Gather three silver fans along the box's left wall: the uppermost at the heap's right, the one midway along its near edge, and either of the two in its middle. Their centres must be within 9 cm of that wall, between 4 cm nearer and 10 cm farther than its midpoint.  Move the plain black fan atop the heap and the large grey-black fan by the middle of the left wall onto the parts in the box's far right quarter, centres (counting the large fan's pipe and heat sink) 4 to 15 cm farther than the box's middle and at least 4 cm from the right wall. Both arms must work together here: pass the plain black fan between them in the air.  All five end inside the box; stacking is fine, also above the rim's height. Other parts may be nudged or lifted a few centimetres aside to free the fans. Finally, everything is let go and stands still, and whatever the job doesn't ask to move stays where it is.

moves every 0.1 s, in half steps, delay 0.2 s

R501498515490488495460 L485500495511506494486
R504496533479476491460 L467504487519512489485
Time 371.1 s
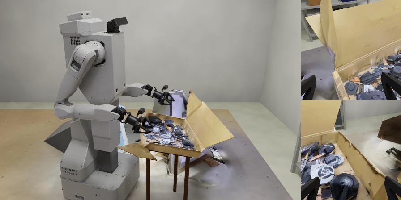C521 R501694620588536468466499406090e352682678 L545690732587535465463500407089e395683786

R501498538472468489469 L457506488525516486492
R498504539473468491490 L455510487526516488500
R498504539473470491500 L458506490526514488500
R501500542473470491500 L459504488525514486500
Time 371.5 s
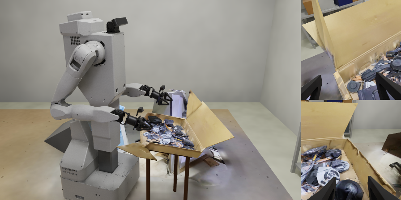C521 R503692626595524480483486403044e348680670 L540690730587532463456518412074e393680794

R501500542473468491500 L456504486523516487500
R500500540473468491500 L456506486524516489500
R498502539473470491500 L458506490526514488500
R500500540475470490500 L459504488525514486500
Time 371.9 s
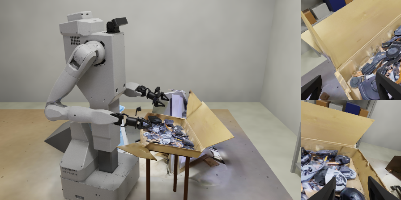C521 R504691633599514496501468405044e344678659 L532690728586530459450536422074e392676805

R501500542474468488500 L456506486525516486500
R502498540474468488500 L457506488523516487500
R504496539472468489500 L458504490523516487500
R502496540472468489500 L457504488525516486500
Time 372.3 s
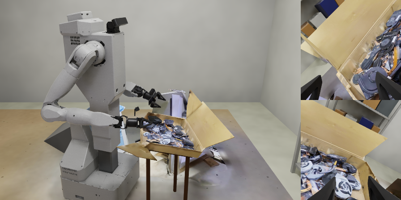C521 R504691641599507515516452414044e343676648 L525690725585529455447554435074e392671815

R502496540474468488500 L456504486525516486500
R501496538474470488500 L459504488525514486500
R502496540474470488500 L460504489525514486500e527474554
R502496540474468488500 L459504488523514487500e534474556
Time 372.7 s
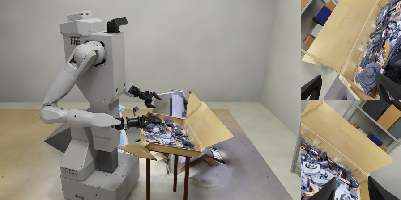C521 R504690648594503534528435429044e346674638 L517690722583528451448570451074e395667825

R502496540472468489500 L460506489525516486500
R503496537472470489500 L462508491525516486500
R501496538474470488500 L462512491523516487500
R499496539474468488500 L462516491524514489500
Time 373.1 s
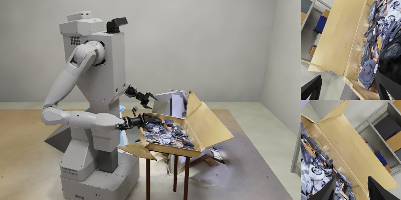C521 R505689655585504552535421449044e351674629 L510690719580528448452582469074e400663834

R499496539474468488500 L465524492526514488500
R502496535474470488500 L469528490525514486500e547486536
R502496533474472488500 L479534495523514487500e552490530
R500498530479474491500 L491538499521514488500
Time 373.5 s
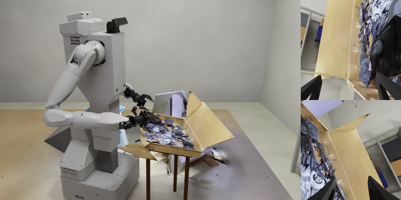C521 R506688663574508567536411471044e357674622 L502694717578531445456589488074e405660839

R498498524485480493500e530486455 L496532500515508490500
R498500518485484495500e526482454 L495526498510506492500
R496500512487486494500 L492524496509506495500
R499498509490490495500 L495522498507504497500
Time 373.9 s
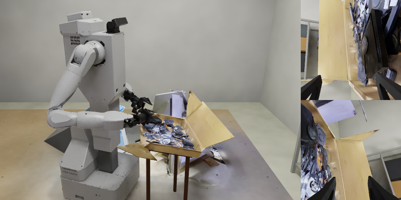C521 R506688668564513576534407487044e363673616 L500700717576531443463593501074e412659843

R499498513492490496500e519486470 L497518499507504497500
R496502517493490498500e518482463 L497516499507504495500e517500504
R495502510490490497500 L496518500507504495500
R501498502492492496500 L497518499507504495500
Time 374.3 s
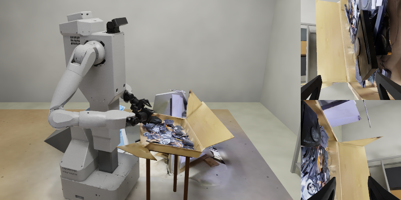C521 R505688671559516579533406495044e366671611 L500703716575532442465593507074e413659843

R498498505497494497500 L498510501
R494502507e504490483 L498504501
R494506507e501490485
R494506502
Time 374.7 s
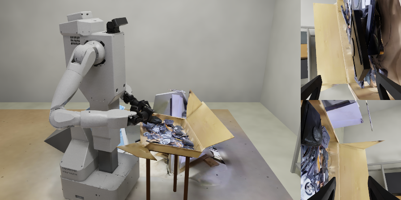C521 R507686671557517580530405498044e368670608 L499705716574532442467594510074e415659843

hold
R496502501
R497502503
hold
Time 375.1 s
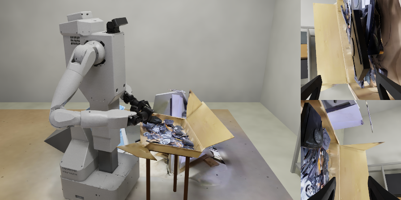C521 R506687671557517581531405499044e369669607 L499705716574532442467594510074e415659843

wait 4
L503506497
L505512496
L508514493
L512512491
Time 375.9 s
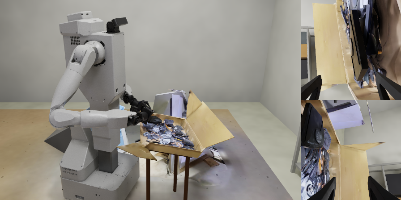C521 R506687671557518581531405499044e369669606 L500707717574533442467594511074e415659843

L517510483
L523508481
L522508483
L500500500500500500500
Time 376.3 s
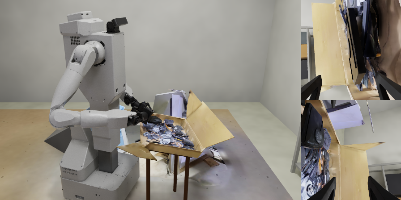C521 R506687671557518581531405499044e369669606 L502708714575531442468594510074e416661841

L500500500
hold
hold
hold
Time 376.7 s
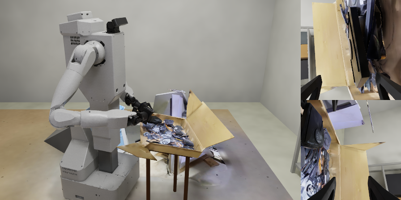C521 R506687671557518581531405499044e369669606 L503708714575531442469594510074e417662840

L504498492501500502495
L508498486501500502495
L512498485
L517496487
L514498491
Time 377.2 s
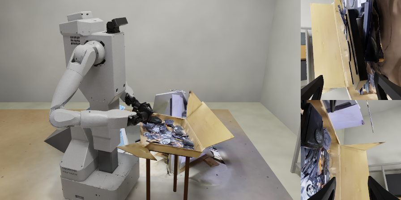C521 R506687671557518581531405499044e369669606 L504708713574532442468594511069e418663840

L512502491
L511502489499500503500
L511502489
L509500495
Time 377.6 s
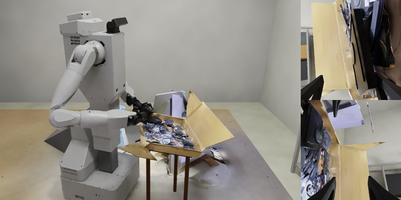C521 R506687671557518581531405499044e369669606 L506708711575532442468594511069e419665838

L503500497
hold
hold
L502502499500500500460
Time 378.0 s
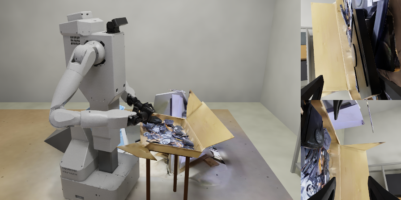C521 R506687671557518581531405499044e369669606 L507708711575532442468594511069e419666837

L502500499498500501460
L502500499498500501460
L499498498500500500466
L500498500500500500481
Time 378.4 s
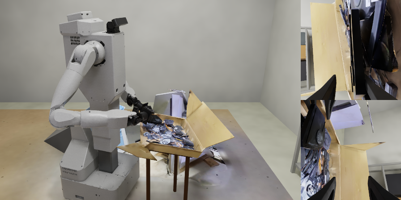C521 R506687671557518581531405499044e369669606 L507708710574533442467594511019e419666837

L503498501500500500492
L500500500500500500492
L500500500500500500492
hold
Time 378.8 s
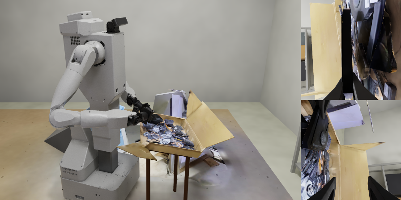C521 R506687671557518581531405499044e369669606 L507709710574533442466594511009e420666838

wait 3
L503464497500502500492
L504428494497504499492
L521420477488516496492
L537444467482526498492
L544472469485528499492
L539480473486524497492
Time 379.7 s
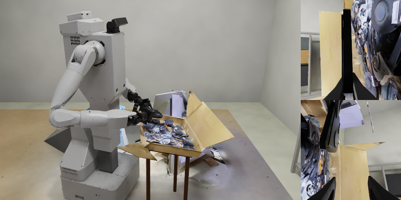C521 R506687671557518581531405499044e369669606 L508697705567529432466594507009e424665839

L530486476489518498492
L517494487496510500492
L513494489496508500492
L510494488494510500492
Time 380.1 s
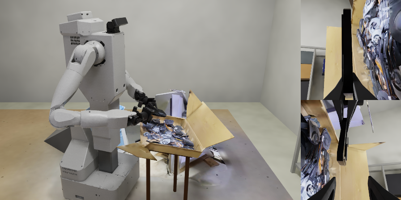C521 R506687671557518581531405499044e369669606 L515694701558523422468595504009e433666839

L515494488493510498492
L514496493495508498492
L514494493496508500492
L512494491496508500492
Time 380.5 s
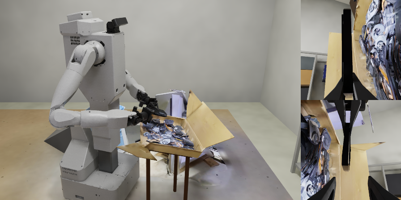C521 R506687671557518581531405499044e369669606 L516693698552519417468595502009e436667838

L514492491496506500492
L509496495
L506498498
hold
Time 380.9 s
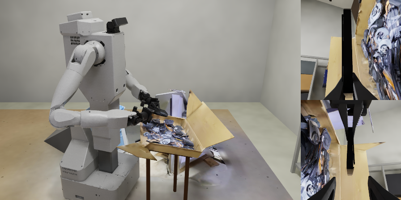C521 R506687671557518581531405499044e369669606 L518692697549517414468595501009e438667837

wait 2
R512506515
R521508528
R525506533
R517500522e522504496
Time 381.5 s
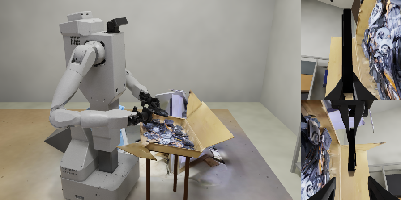C521 R507688673556518581531405500044e370670607 L518692697549517414468595501009e439667837

R513504512e520496486
R515504505
R518502504
R513500512
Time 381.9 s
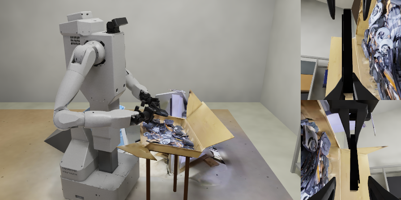C521 R510690678556518581531405499044e374672608 L518692697549517414468595501009e439667837

R508504516
R509506514e517500494
R512506510e520498490
R510500505
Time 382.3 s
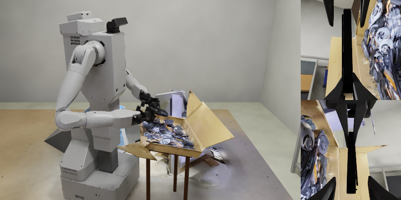C521 R512690681556517581531405499044e376672608 L518692697549517414468595501009e439667837

R507498495
hold
hold
hold
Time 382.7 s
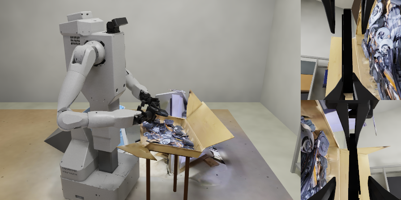C521 R513690682556518581531405499044e378672608 L518692697549517414468595501009e439667837

R502500499500500500460
R502500499500500500460
R502500499500500500471
R500500500500500500491
R500500500500500500492
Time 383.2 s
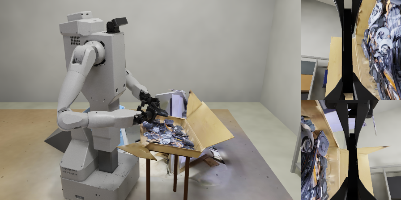C521 R513690682556517581531405499009e378672608 L518692697549517414468595501009e439667837

R500500500500500500492
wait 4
L500500500500502500540
L500500500500502500540
L500500500500500500540
L499502503500500500540
L498502501500500500540
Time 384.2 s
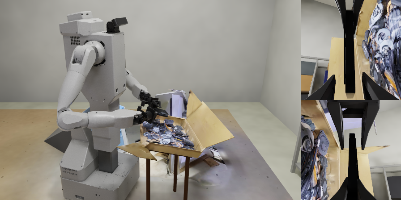C521 R513690681556518581531405499009e378672608 L518691696548517414468595500050e439667837

L498502501500500500526
L498502501500500500509
hold
hold
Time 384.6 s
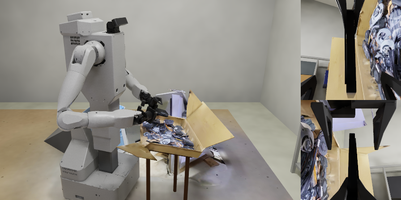C521 R513690681556518581531405499009e378672608 L518691696548516414468595500089e439666838

hold
L486496525
L472492551
R516504481 L475502558509498512500
R532506460 L486514548517494523500
R544508447498498501492e541488472 L506514528519492529500
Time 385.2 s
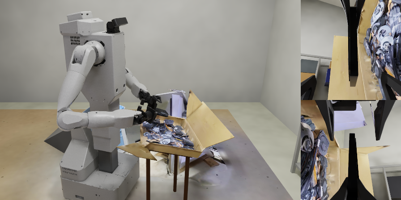C521 R513691681556518581531405499009e379672607 L516691704549519415466594501089e438663842

R547504448496498500492e546484468 L518510515519490529500
R544504447490496497492 L526510507520490531500
R542508448488494496492 L532506505517490530500
R542514452486490497492 L534502505517488528500
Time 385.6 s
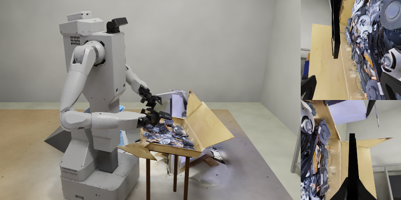C521 R522693671555520581531405503009e386671603 L517696709547544423445582513089e440659845

R541516455484490497492e557476464 L531506503519488529500
R544514452484490497492e557468459 L530506501517490530500
R544510445483490496492 L535502502517490528500
R552502438483492496492 L536506504519488527500
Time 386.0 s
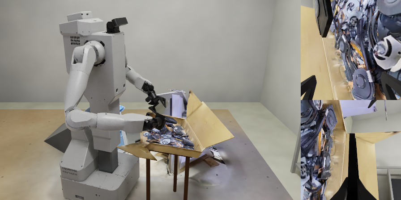C521 R528698664548528583531406514009e396668599 L523699711540564435427565519089e447662841

R547508448486492497492e555470471 L536508504519488529500
R545512454486492497492e558466468 L532508501517490530500
R544514452483490496492 L535506502517490528500
R550506439482492496492 L537508503519488529500
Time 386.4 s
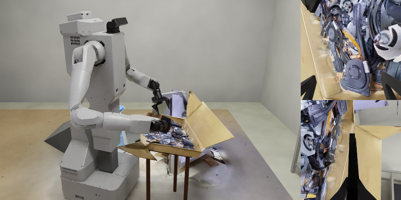C521 R535702655544536583528407526009e406663594 L528702714529581448413544521089e458665835

R550502445483492496492e560466478 L535510502519488529500
R544508458486490497492e565452469 L534512500519488529500e556514449
R542510457486488497492e568442464 L532512499516490526500e548514450
R537500456488494496492e553448470 L521508492508492516500
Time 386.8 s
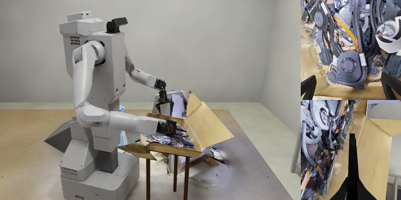C521 R542705646539544581524410537009e415657590 L533707716511592464404519518089e469667829

R536504454490496495492e544460479 L512514493510494515500
R532506460492498496492 L507522497512494521500
R523514475493500498492 L513522500511494519500e524512461
R508516499e522480492 L516514496509494514500e513516465
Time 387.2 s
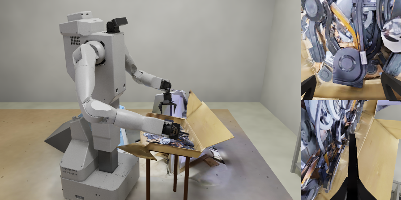C521 R548708637538549578521413545009e424651586 L534712716498596473401503515089e476669822

R502514510e521474488 L507514491506494511500
R506506498 L499512492506496511500
R517490487 L500512496505498509500
R511500489 L507510497505498509500
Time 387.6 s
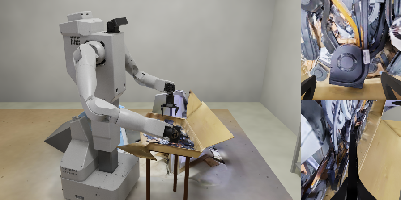C521 R548713640535551579521414546009e427648586 L536715717491597478401494510089e480670817

R501510497e517476487 L507510495505496509500
R501508497e520468484 L507506495504496505500
R505498496 L502502493
R509492490 L498500494
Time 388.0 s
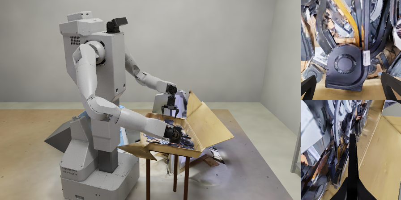C521 R548714640536549579521413544009e428646585 L537717717487597482401488507089e482669815

R504496492 L499498496
R500500496 L500498496
L500498496
hold
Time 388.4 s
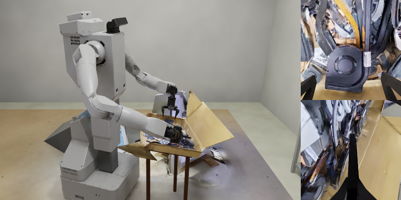C521 R549713639536550579521413545009e430644584 L537717717486597482401487507089e482669815

hold
hold
hold
R502500499500500500536 L494520496497506499500
R502500499500500500536 L490542491495514498500
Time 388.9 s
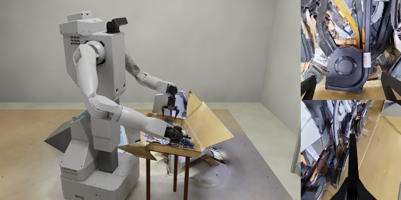C521 R549713638537550579521413545009e429644583 L537717716486597482401487507089e482670814

R480496497500500500529 L489552493497510499500
R456494495500500500508e474468469 L484552497
R439486491e459456460 L491528499
R438480483 L496510500
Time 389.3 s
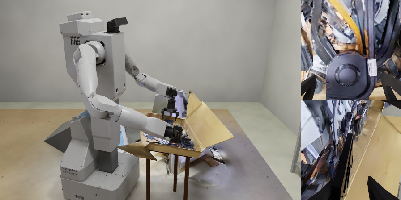C521 R547712639537549579520413545044e427642581 L536725715487597481402489513089e480672813

R459446481
R462436489501502502500
R466440494 Le488508496
R463444482497506510500e462444467 Le487510494
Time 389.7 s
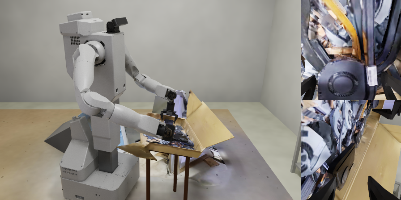C521 R535706636536551578522414546044e418634574 L535727715486597482402488514089e479673812

R455450472494512517500e457436465 L496504500
R460450466493512515500
R464446460492512514500
R461454465492512518500
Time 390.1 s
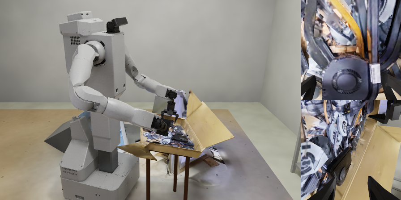C521 R527696633536556574533418546044e410624569 L536726715487597481401489513089e478674811

R462456472495512515500
R477472485498506507500
R477484483496506508500
R477486489497506510500
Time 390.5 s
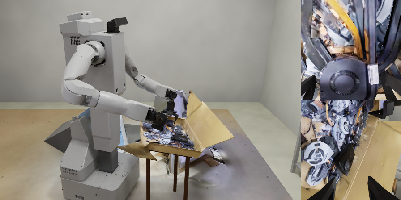C521 R521688626536563569544423547044e403617565 L536727715486597481402489513089e478674811

R478480491499504509500
R484482487496504508500
R488488490498504505500 Le492506495
R488490496500502504500 Le492508495
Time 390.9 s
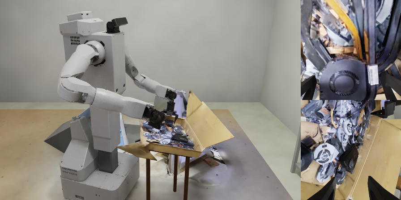C521 R518686623534567566550428547044e399614564 L536727715486597481402489513089e477674811

R486492497500502504500 L497500497
R488492496500502504500
R490490495500504504500
R492494495
